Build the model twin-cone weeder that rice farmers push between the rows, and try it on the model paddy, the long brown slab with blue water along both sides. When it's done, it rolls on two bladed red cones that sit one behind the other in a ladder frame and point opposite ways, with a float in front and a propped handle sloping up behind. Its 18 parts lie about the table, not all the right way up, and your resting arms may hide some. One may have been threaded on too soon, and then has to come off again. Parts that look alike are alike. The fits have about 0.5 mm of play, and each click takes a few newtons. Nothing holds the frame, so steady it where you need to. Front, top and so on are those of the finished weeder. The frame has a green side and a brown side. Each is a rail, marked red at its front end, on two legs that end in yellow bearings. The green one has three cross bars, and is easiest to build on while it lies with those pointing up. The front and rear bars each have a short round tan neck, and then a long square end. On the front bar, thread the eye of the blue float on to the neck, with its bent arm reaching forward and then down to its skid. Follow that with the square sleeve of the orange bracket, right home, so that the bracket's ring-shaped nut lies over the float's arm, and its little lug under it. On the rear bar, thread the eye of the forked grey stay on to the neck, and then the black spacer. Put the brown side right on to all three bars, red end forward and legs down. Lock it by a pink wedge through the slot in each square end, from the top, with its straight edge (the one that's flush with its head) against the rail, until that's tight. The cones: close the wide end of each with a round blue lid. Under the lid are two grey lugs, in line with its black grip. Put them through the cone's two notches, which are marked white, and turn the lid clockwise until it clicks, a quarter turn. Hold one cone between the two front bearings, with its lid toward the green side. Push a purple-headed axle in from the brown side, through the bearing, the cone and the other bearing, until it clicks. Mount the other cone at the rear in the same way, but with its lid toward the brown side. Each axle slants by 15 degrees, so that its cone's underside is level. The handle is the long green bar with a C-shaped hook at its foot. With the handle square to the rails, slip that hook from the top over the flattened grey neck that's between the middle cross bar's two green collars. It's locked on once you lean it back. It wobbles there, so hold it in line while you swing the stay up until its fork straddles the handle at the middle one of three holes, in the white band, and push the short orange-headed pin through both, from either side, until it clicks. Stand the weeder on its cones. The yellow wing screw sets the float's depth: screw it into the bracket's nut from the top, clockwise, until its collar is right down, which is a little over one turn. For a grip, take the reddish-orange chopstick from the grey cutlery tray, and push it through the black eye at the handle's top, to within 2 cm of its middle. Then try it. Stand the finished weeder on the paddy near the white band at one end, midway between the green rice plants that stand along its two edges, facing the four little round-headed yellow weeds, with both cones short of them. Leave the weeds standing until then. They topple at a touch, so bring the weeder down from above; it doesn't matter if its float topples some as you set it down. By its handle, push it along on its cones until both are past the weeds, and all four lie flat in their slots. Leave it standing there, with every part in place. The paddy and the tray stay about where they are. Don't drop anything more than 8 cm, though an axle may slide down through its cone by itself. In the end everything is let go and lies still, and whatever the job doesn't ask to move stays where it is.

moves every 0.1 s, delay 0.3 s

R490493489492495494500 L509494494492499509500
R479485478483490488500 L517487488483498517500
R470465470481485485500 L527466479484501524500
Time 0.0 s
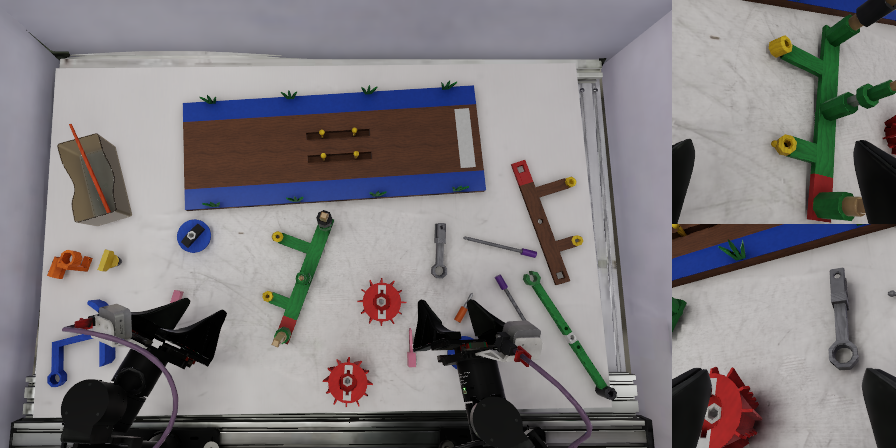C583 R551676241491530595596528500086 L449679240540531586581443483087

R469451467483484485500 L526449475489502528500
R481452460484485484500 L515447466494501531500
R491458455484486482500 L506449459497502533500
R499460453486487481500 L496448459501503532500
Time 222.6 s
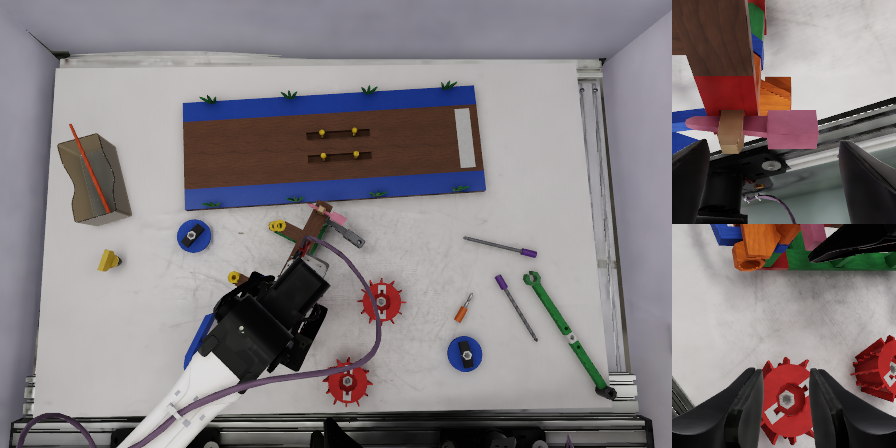C583 R500668197446548569563469572015 L477680226500600497590499457070

R529544522450541511500 L449477559524494509488
R527541520451543513500 L444486565522495511481
R526537517452545514500 L445489565520498510488
R525529513454545517500 L456501563510508507489
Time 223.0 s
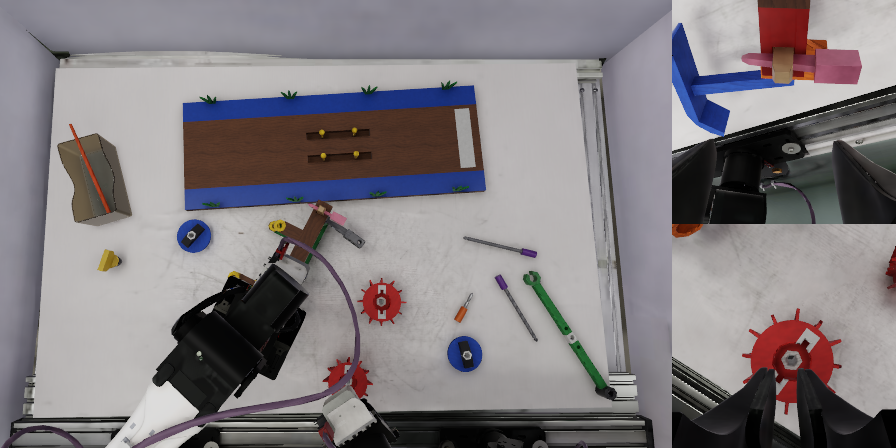C583 R510678208465573559589505546014 L466669231495599509592508461054

R523522511456546518500 L463513564502515505500
R522517510458547520500 L473531566493523500500
R521512509459548521500 L482549569486527496500
R522508509459549523500 L486558563484527492500
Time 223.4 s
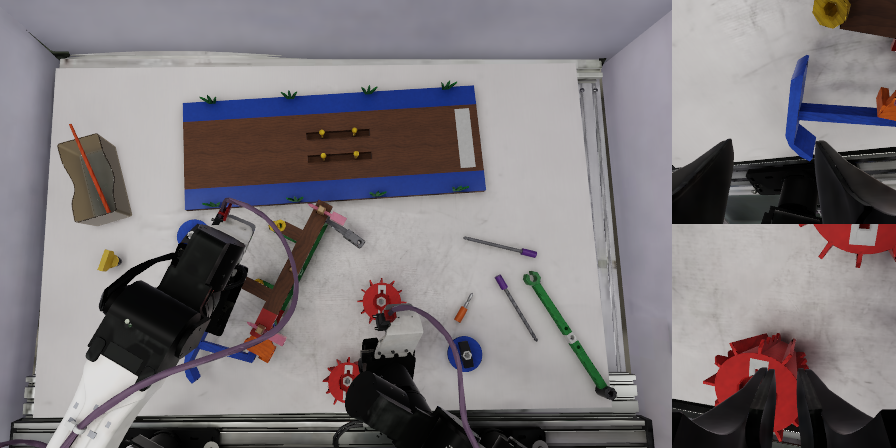C583 R520688219479590539596526492014 L448668246486597519591520464041

R522503510460550524500 L487557555486525489500
R522499512461550525500 L490545543491519489500
R522496513462550526500 L492533534495513490500
R523493512465547527500 L500520525498508492500
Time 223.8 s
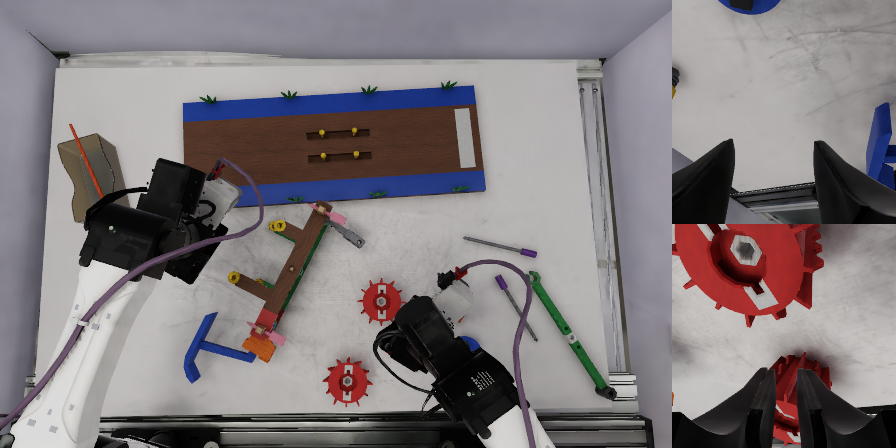C583 R529691228476595518572530437014 L438684262490599503582510444041

R524492512468545527500 L505512517500505494500
R520492508474536522500 L508508512501504495500
R516493505479528518500 L509506509501502496500
R505494499485516513500 L508506509501501496500
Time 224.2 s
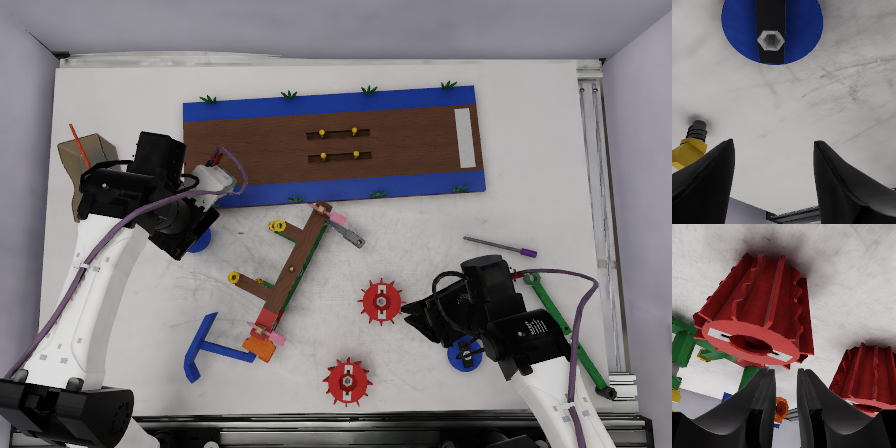C583 R538691236464593508531520407014 L434691267496600499578502437041

R499495494489509510500 L508506509501501496500
R495497491491504508500 L507506509501501497500
R494498490492502507500 L505506507
R495498490492502506500 L503504503
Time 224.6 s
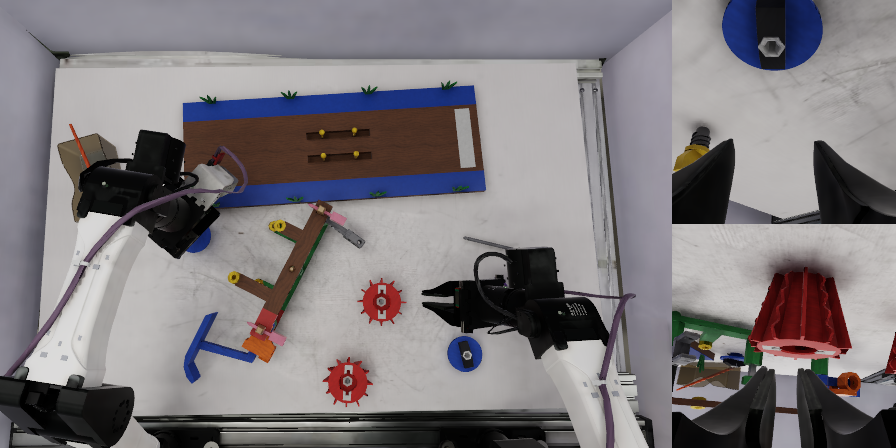C583 R545690241455589506501508400014 L434691268498600499576501436041

R495499490493501505500 L502501501
R496499491494501504500
R497499493496501503500
R499500496497500502500
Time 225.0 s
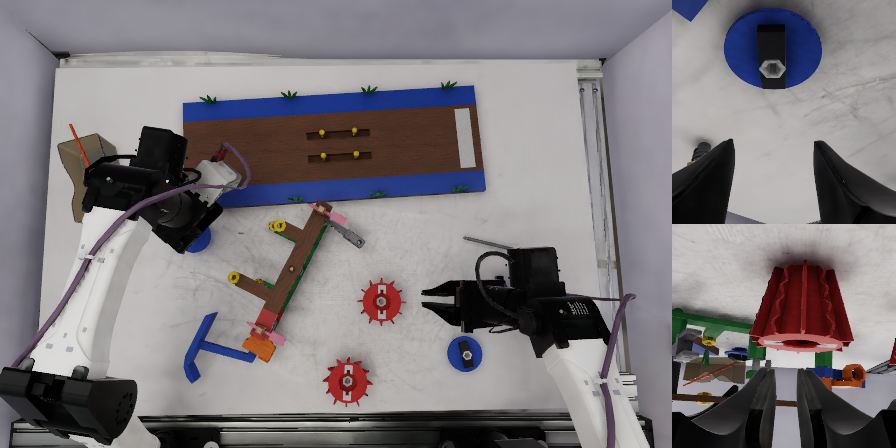C583 R544690240452588504500505400014 L435693270500600499576500435041

R500501497
hold
hold
hold
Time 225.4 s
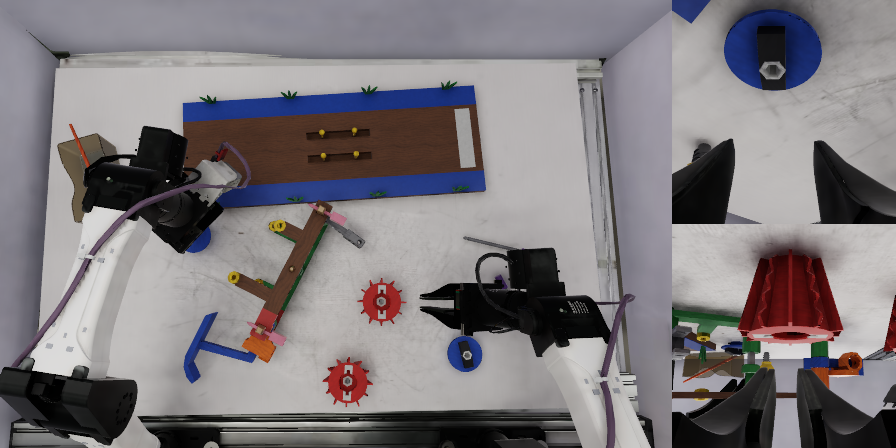C583 R543689238449586501499500400014 L435693270500600499576500435041

hold
R494510504502500500500 L500511503501499500500
R489517507503501500500 L500521507502499499500
R486523509504501500500 L500528508503499499500
R485526506 L500533503
R486523504 L500532499498500500500
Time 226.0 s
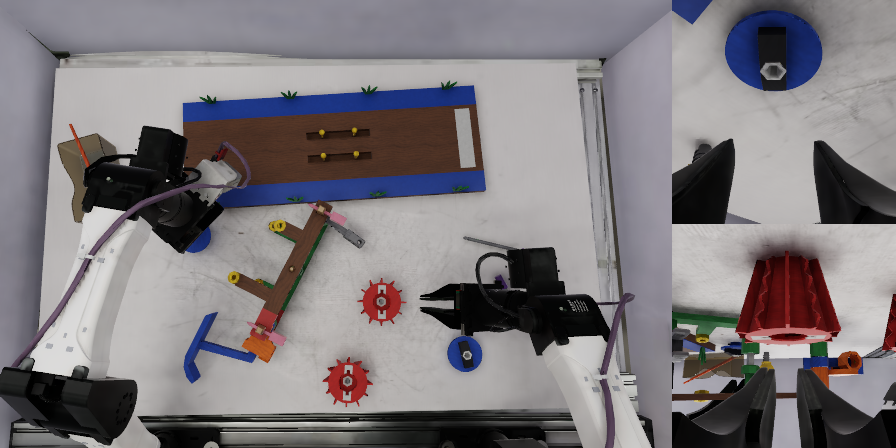C583 R543690239449586502498501400014 L436693272500600502576501435041

R488519503 L500528498
R490517502501500500500 L500525497
R493513501 L499522495497500500500
R494513500 L499520493496499500500
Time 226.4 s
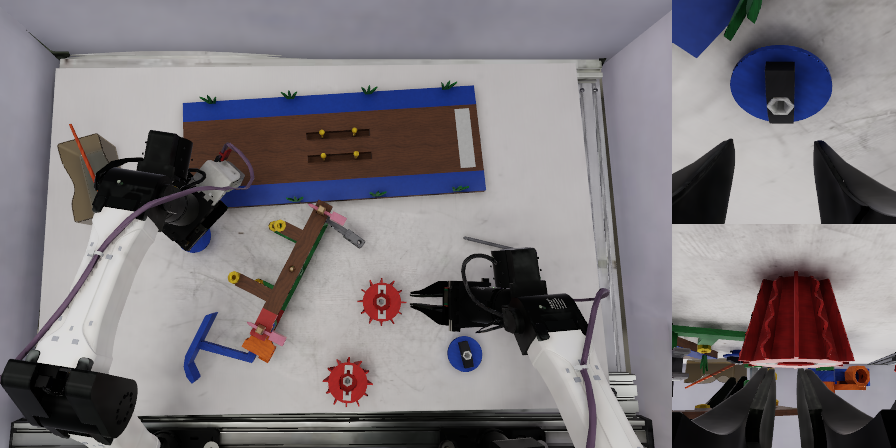C583 R540696239449586503498502400014 L436699273501600504576502435041

R494512496499500499500 L499519492496499500500
R493512494 L499520490495500500500
R492515492498499498500 L498521489494500501500
R494516492498498498500 L498520490495500500500
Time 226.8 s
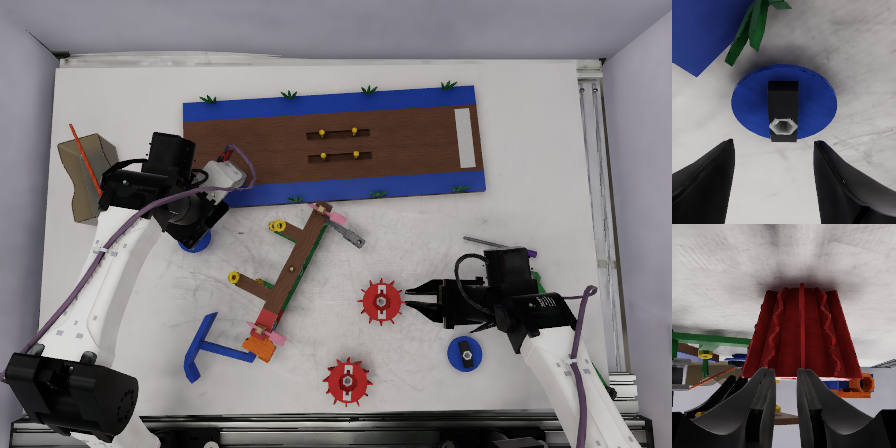C583 R538698240448585503497502400014 L436702274501600504576502435041

R496516492497498497500 L498517490495499500500
R498515492497499497500 L499515490496499500500
R499515492497499496500 L499512492496500500500
R499515492497499496500 L499512492496500500500
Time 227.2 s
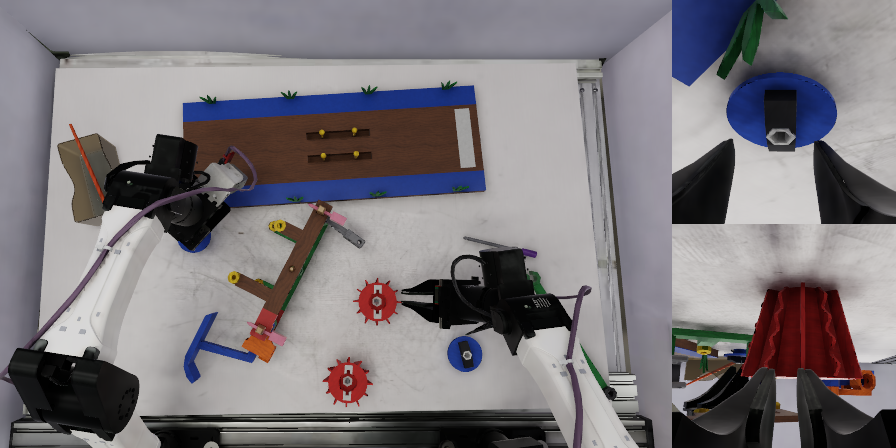C583 R536698240446584503498503400014 L436705273500600502576501435041

R499515492498499496500 L498512492496500500500
R500514492497499496500 L499512492496499500500
R501514492497499495500 L499511492496499500500
R502514492497499495500 L499508494
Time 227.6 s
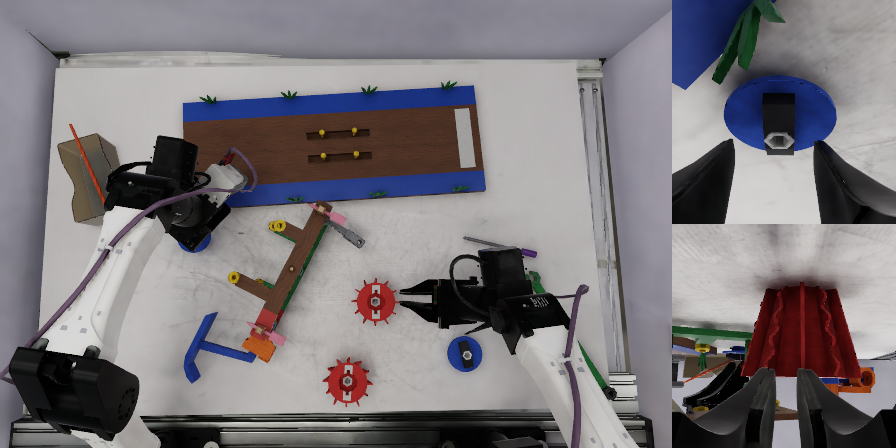C583 R536698240445584503498503400014 L436705273500600502576501435041

R502514492497499495500 L499503497
R503514492497500495500
R503514492497500495500
R503514492497500495500
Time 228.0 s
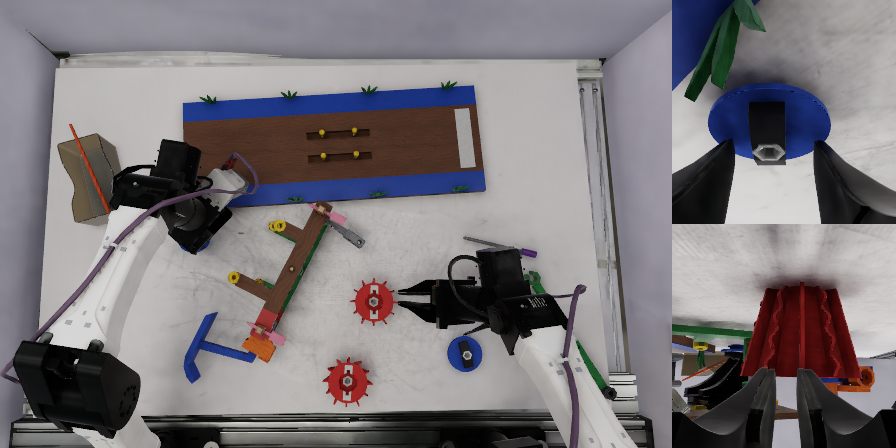C583 R535698240445583503498503400014 L436708270500600498576499435041

R504514492497500495500
R504514492497499494500
R504514492497499494500
R504514492497499494500
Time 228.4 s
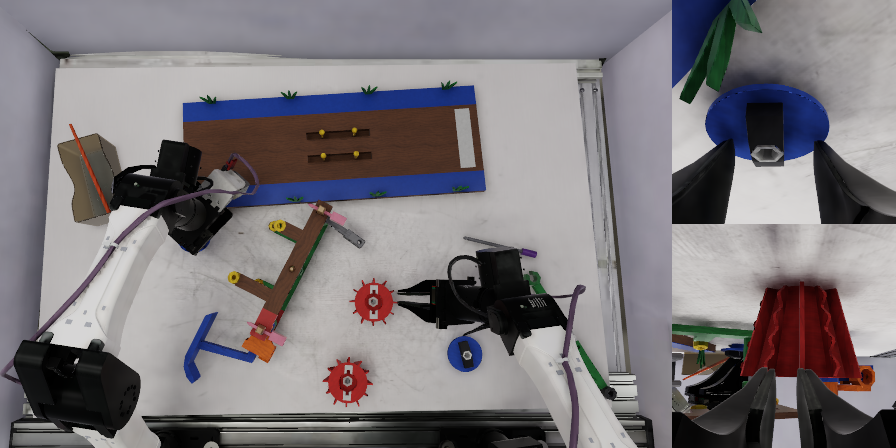C583 R535698240444583503498503400014 L436708270501600498576499435041

R504514492497499494500
R504514492497499494486 L500499500500500500460
R504514492497499494486 L500499501500500500460
R505513493498500494492 L500499501500500500471
R504507497499500497500 L500499501500500500484
R501498502 L500499501500500500484
R499494504 L500499501500500500484
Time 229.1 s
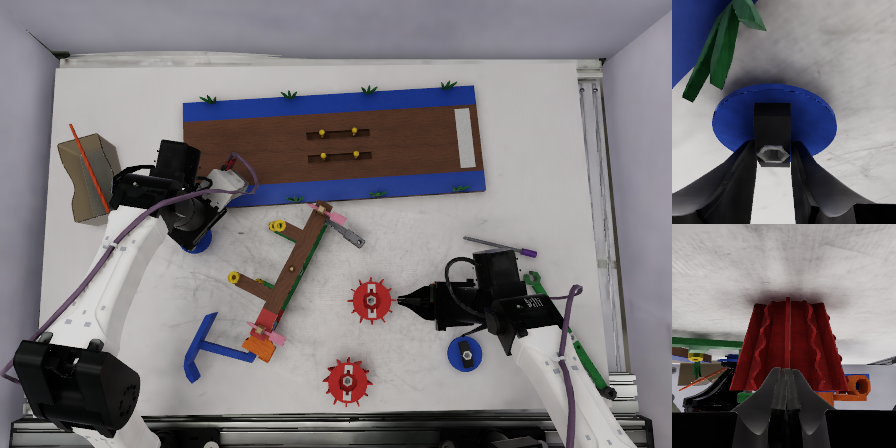C583 R536703238449586500499499400000 L436708270501600498576499436017

R499482501500500501500 L499486497499500501490
R499471497499500501500 L499474494498500501490
R499463501500500501500 L500467497499500500490
R498457506504500502500 L500465501501500500490
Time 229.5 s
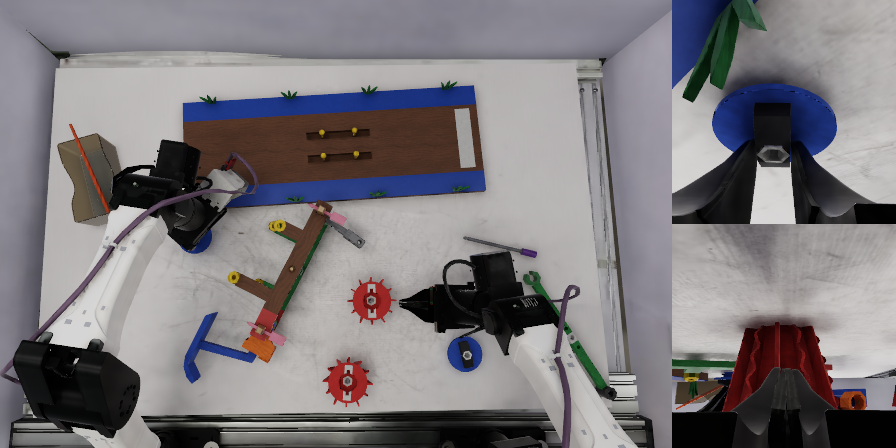C583 R537704237451587499499498400000 L436708270501600499576499436017

R498466506505500502500 L500474500
R498477502503500502500 L500482498
R498486500 L499489496
R498488500 L500490497
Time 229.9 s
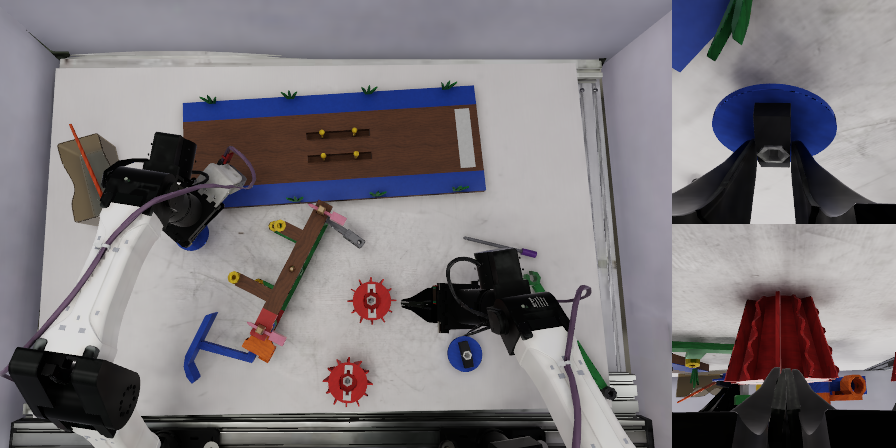C583 R537696238451587500499499400000 L436701272501600499577499436017

R498488502502500502500 L500490499
R498488503503500502500 L500490499
R498488503503500502500 L500491500
R498489503503500502500 L500491501
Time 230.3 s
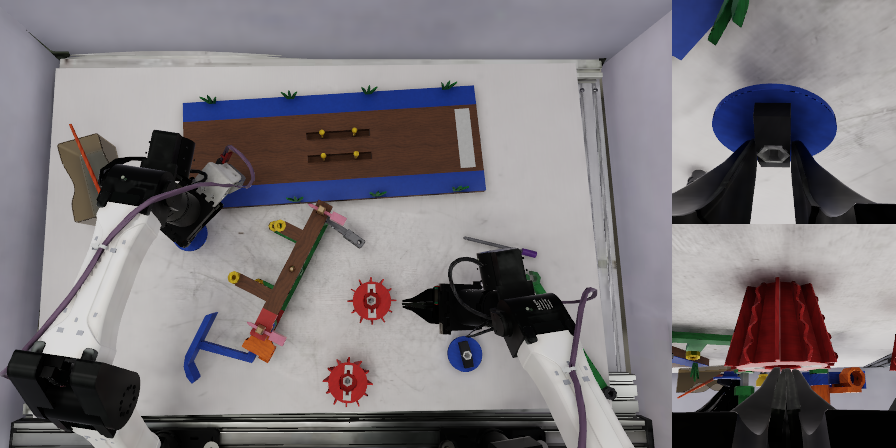C583 R537695237451587499499498400000 L436700271500600498577498436017

R498493502 L501492502
R498497501 L500492502
L500494502
L500497501
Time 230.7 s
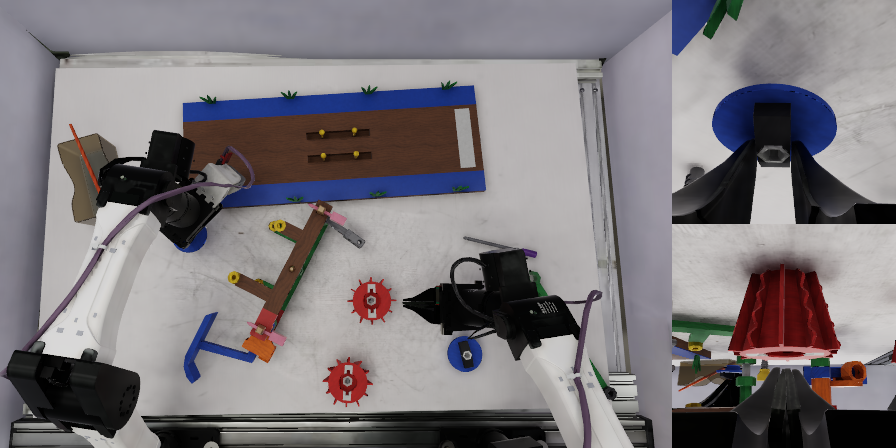C583 R536692238450587501499501400000 L436700271500600497577498436017

hold
L500502500
L500503499
L500502499
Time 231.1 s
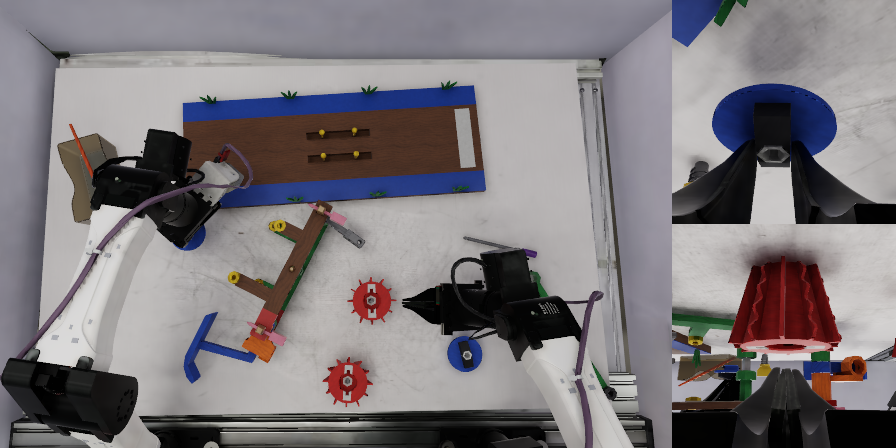C583 R536692238449586501499501400000 L436697271501600500577499436017

L500502499
L500502499
L500502499
L500502499
L500502499
L500502499
L500502499
L500502499
L500502499
R500504501500499500517 L500502499
R499507502500497499517 L500502499
R499509503500496499515 L500502499
R498510504501495499500 L500502499
R499507503502495500500 L500502499
R499504502503495500500 L500502499
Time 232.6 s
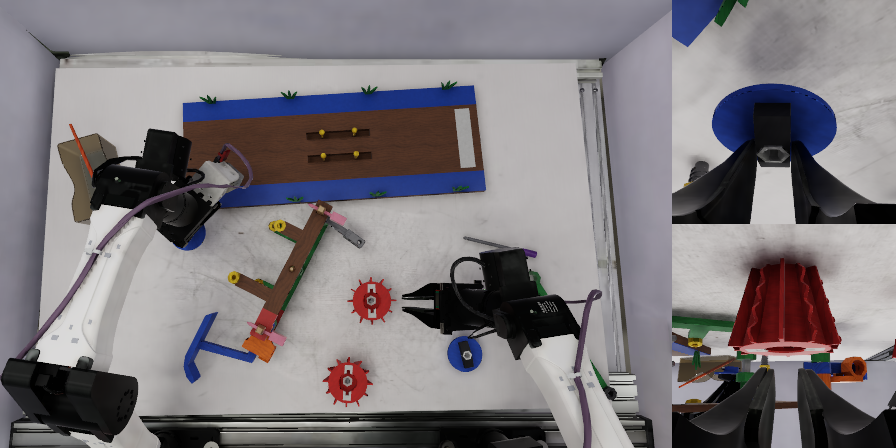C583 R536693238450586499499499400016 L436697271501600500577499436017

R499501502503496500500 L500502499
R499500501503497500500 L500502499
R499500501502497500500 L500502499
R500501500502498500500 L500502499
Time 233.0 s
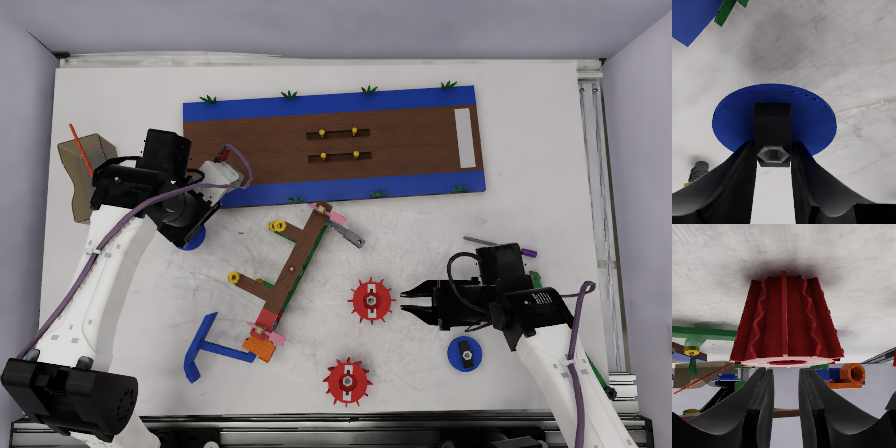C583 R536695239450586498501499400016 L436697271501600500577499436017

L500502499
L499502499
L499502499
L499502499
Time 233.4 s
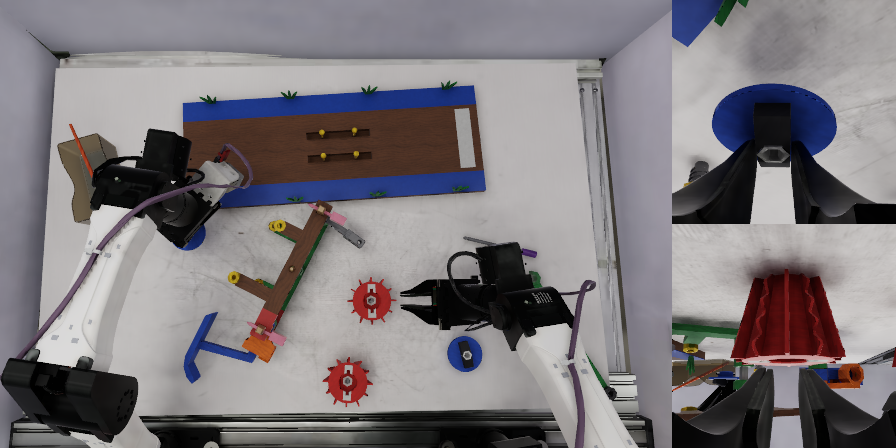C583 R536695239450586499502500400016 L436697271501600500577499436017

hold
hold
hold
hold
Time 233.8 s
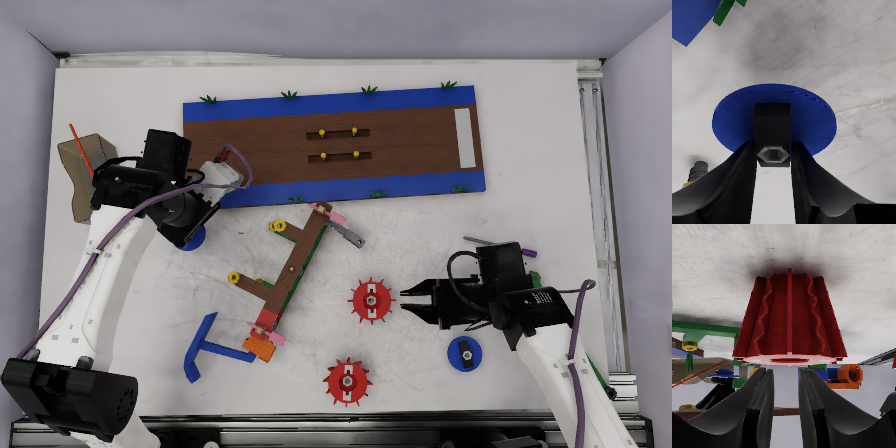C583 R536695240449586499503501400016 L436698271501600499577499436017

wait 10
R498502502
R496505503
R494508503
R494512502
R494514501
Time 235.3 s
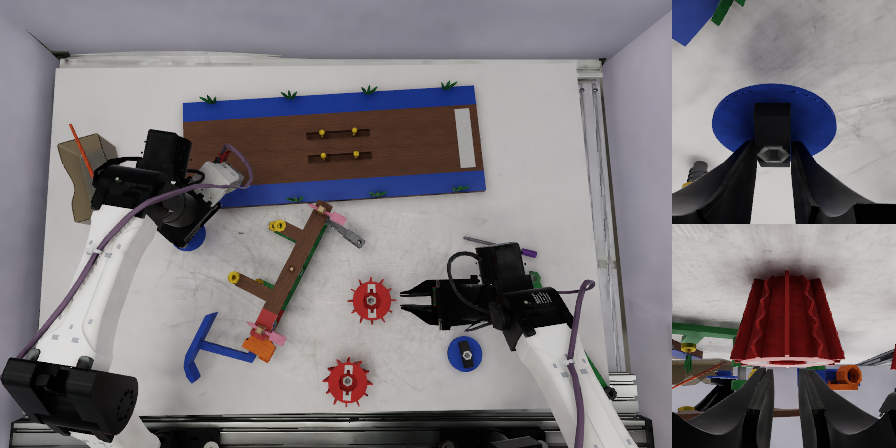C583 R536695239449586499504501400016 L436698271501600499577499436017

R494514502
R494512503
R494512504
R496510503
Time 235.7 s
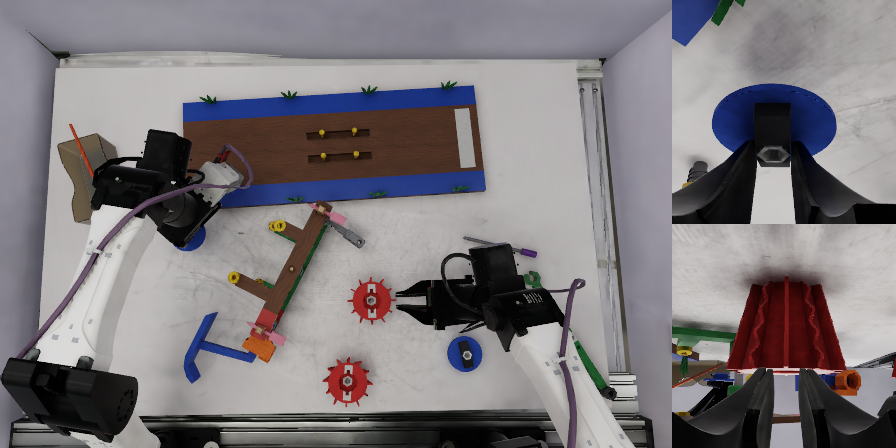C583 R534698239449586499504501400016 L436698271501600499577499436017

R497511502
R497510501
R497510500
R498508500
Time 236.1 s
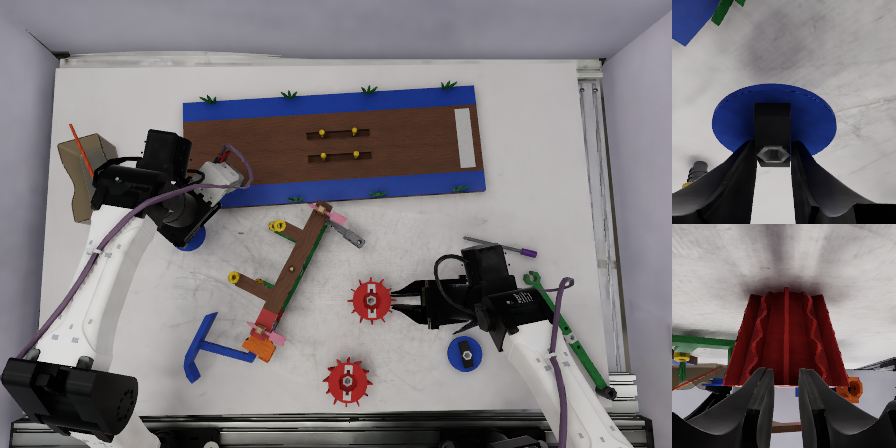C583 R532700239449586499504501400016 L436698271501600499577499436017

R499506501
R500505502
R500504502
R501504501
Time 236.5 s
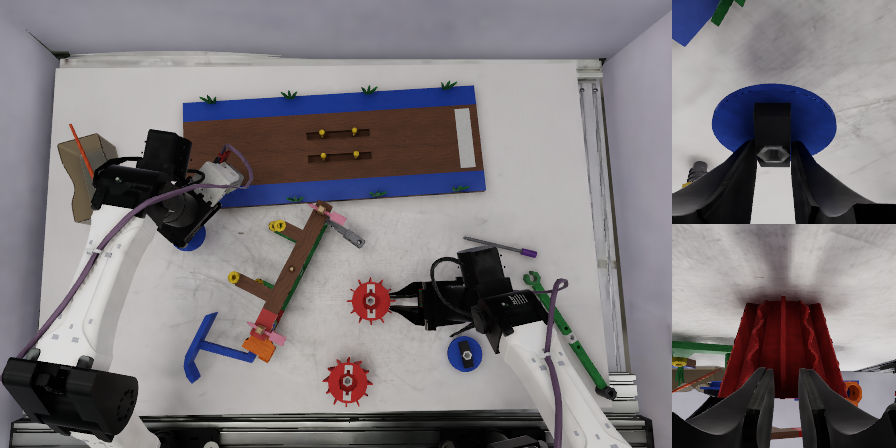C583 R531701238449586499504501400016 L436698271501600499577499436017

R501503501
hold
hold
R501500500500500500484
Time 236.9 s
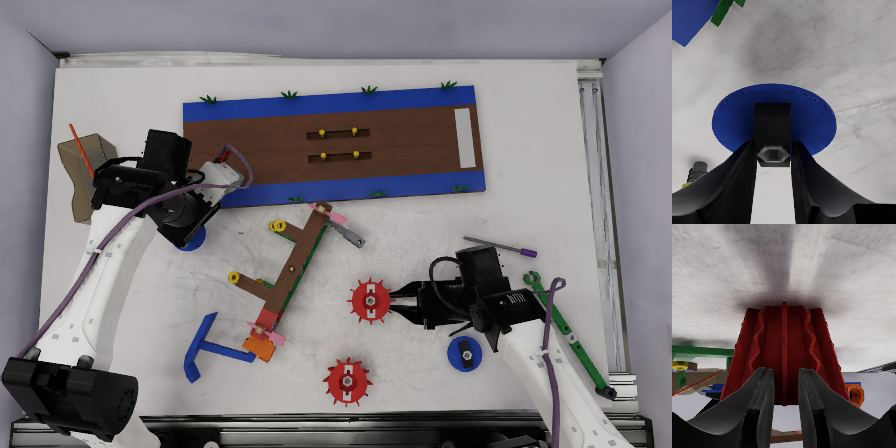C583 R531702238449586499503500400016 L436698271501600499577499436017

R500500500500500500484
R500500500500500500490
hold
hold
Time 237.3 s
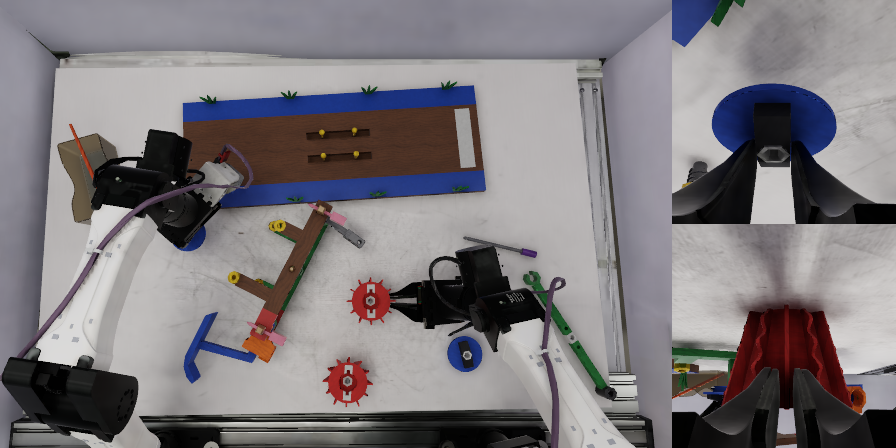C583 R531702239450586499503501400002 L436698271501600499577499436017

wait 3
R501489497498500500498
R501478494496500499498
R501469497498500500498
R499461503502500500498
R499465505504500501498
R499472503504500501498
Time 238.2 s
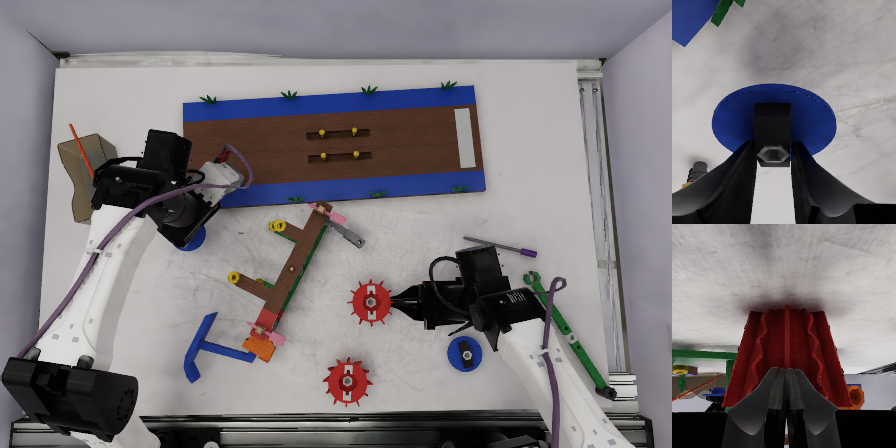C583 R532701238451587496503497400002 L436698271501600499577499436017

R499480501503499501498
R499485500
R499485502503499501498
R498484503504500501498
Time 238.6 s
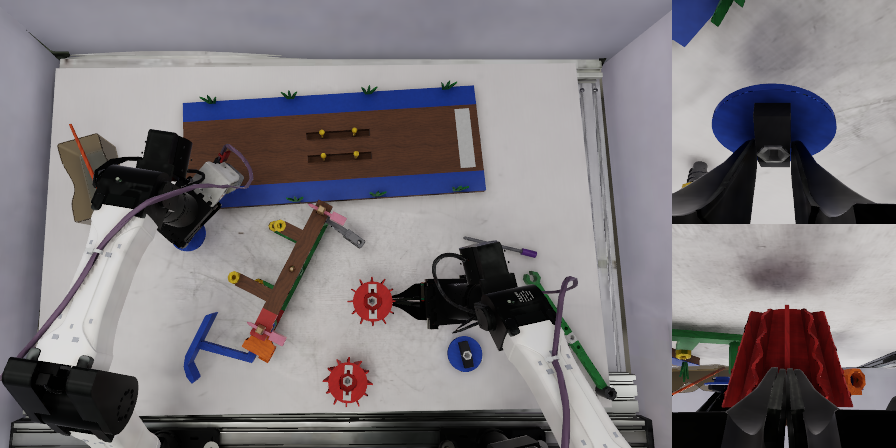C583 R532696238451587497503498400002 L436698271501600499577499436017

R498485503504500502498
R499488502503500501498
R499494501
hold
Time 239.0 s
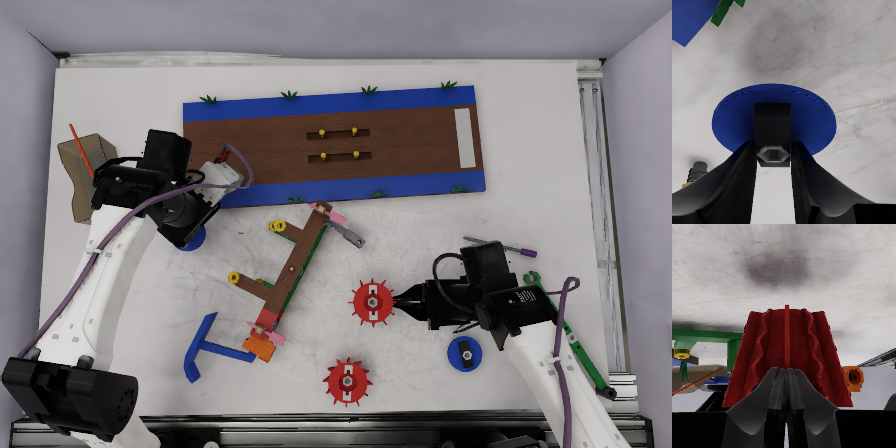C583 R532694239451587498503499400002 L436698271501600499577499436017

R499502499
R499502499
R499502499
R500502499
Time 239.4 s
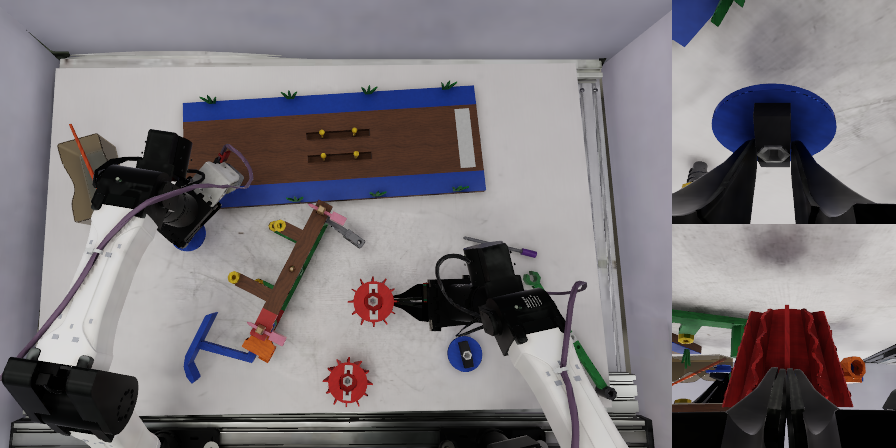C583 R532692239450587499503501400002 L436698271501600499577499436017

R500502500
R500502500
R500502500
R500502500
R500502500
R500502500
R500502500
hold
R500502500
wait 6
R494497497506485491498
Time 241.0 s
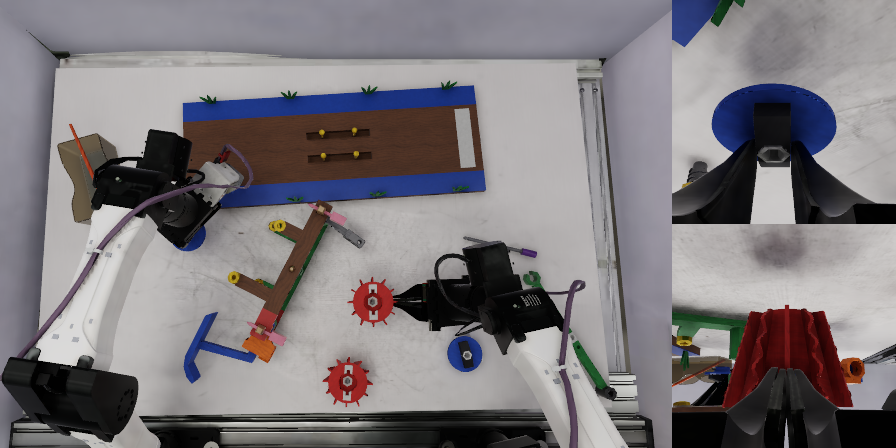C583 R531692239450587498503500400002 L436698271501600499577499436017

R489493494512470481498
R480485494517459476498
R478480495520454474498
R483479491520454473498
R488480489520454471498
R489477485521452470498 L500471500510501513490
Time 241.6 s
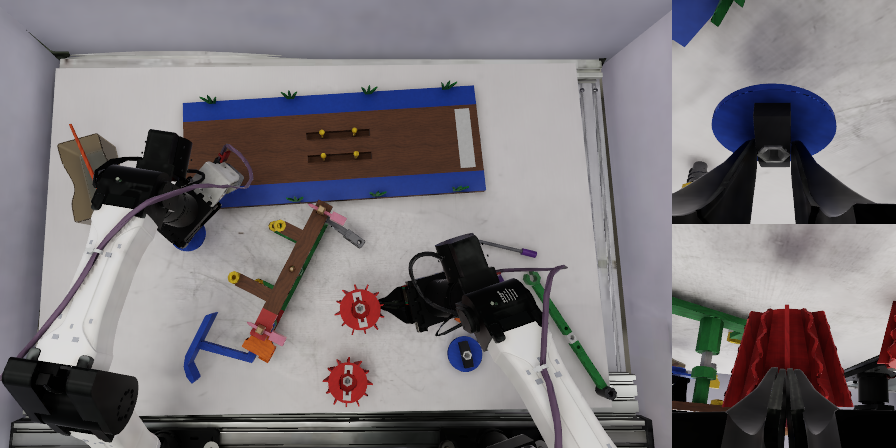C583 R524689239460592497529510405002 L436698271501600499577499436017

R489472485523449469498 L500442500519501527490
R487470487525450470498 L505416498528502532490
R485471490526452472498 L515394496536503530490
R489481492524457474498 L513384493541501525490
